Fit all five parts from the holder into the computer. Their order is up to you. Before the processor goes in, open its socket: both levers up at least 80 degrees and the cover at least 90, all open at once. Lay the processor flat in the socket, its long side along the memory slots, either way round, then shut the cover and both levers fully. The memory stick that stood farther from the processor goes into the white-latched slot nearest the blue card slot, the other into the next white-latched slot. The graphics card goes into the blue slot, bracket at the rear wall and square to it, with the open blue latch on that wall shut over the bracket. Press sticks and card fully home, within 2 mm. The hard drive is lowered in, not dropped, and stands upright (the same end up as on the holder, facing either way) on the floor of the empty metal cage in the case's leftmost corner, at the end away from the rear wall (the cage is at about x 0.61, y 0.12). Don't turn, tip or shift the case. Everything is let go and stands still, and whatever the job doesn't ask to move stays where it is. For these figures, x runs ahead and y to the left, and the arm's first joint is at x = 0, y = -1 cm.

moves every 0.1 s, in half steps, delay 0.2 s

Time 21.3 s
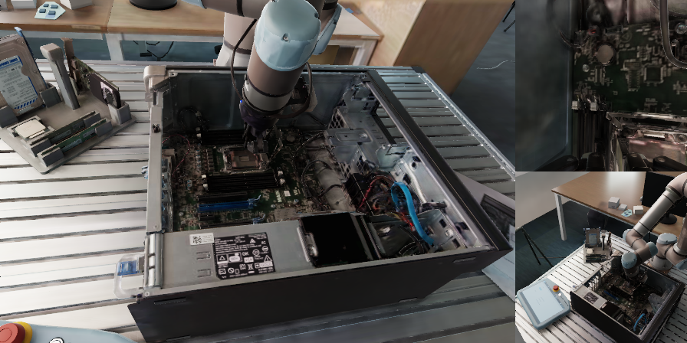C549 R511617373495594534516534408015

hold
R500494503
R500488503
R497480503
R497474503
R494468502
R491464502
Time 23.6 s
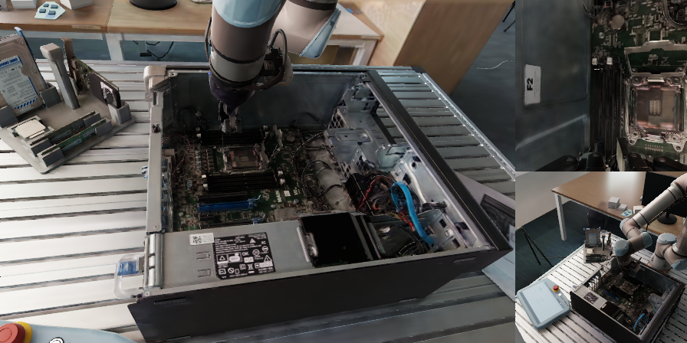C549 R498604370495594533516534407015

R497498497
R497498497
hold
hold
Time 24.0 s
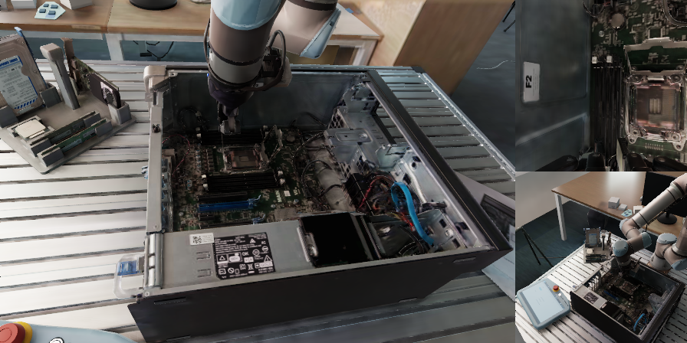C549 R497604370495594534516535408015

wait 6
R500486500
R501472502
R506428500
R509388498
R500342500498496501500
R490310501497494500500
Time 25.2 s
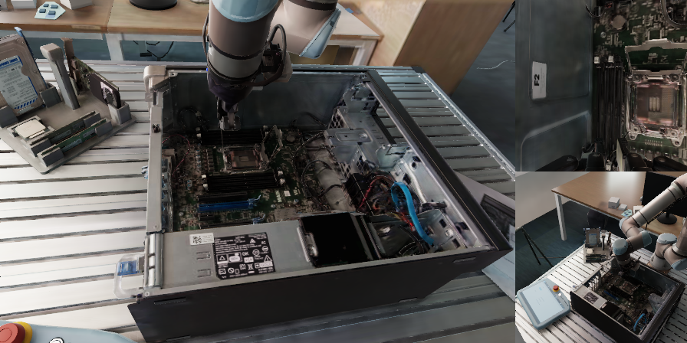C549 R497601370495594534516535408015

R435326511493486498500
R384352522490478495500
R338406530488468492527
R308450535485462492527
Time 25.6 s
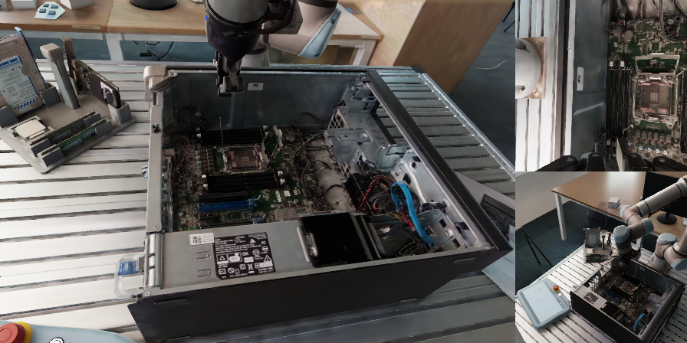C549 R495581370494594533519534408015

R292478539484458490527
R285494540484456490527
R282500542482456489515
R282502542482456489500
